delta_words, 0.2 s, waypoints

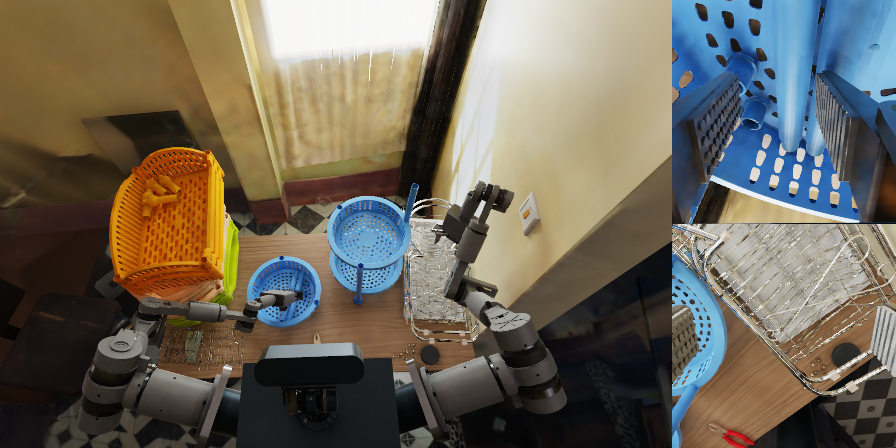R 344 1122 573, -1 100 -2, 74 0 -67, 81. L -199 1417 540, 29 84 46, -95 22 20, 38. Camera 1464, -2 86 52, 100 3 0

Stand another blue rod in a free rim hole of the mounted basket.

R right 0 L left 12 down 2 away 1 ccw 1 tipleft 1 open 2
